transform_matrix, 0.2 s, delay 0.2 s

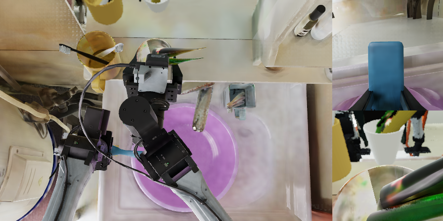R 538 30 362, 97 -6 -24, -6 -100 0, 73. L 361 181 82, 8 -1 -100, 99 -13 8, 25. Camera 290 -2 1139, 17 1 -99, 1 -100 -1
right matrix: 0.243 -0.059 0.968 0.538 -0.014 -0.998 -0.057 0.030 0.970 0.001 -0.243 0.362; gripper: 0.073
left matrix: 0.126 0.989 0.079 0.361 0.992 -0.125 -0.011 0.181 -0.001 0.080 -0.997 0.082; gripper: 0.025

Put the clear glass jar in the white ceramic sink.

right matrix: 0.228 -0.037 0.973 0.469 -0.003 -0.999 -0.037 0.019 0.974 0.005 -0.228 0.377; gripper: 0.066
left matrix: 0.126 0.989 0.080 0.361 0.992 -0.126 -0.011 0.181 -0.001 0.081 -0.997 0.081; gripper: 0.000
